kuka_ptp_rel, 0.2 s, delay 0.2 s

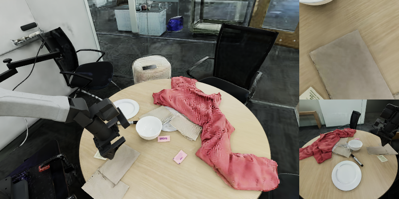R joints -5 111 77 -37 -1 -1, 388 -37 100, 32 -2 -95, -7 -100 0, 69. Camera 345 -495 689, 38 68 -63, 84 -54 -8

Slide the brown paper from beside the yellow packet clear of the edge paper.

PTP_REL {A1 0.00, A2 0.30, A3 0.18, A4 0.07, A5 -0.04, A6 0.03}
GRIP(69.2)
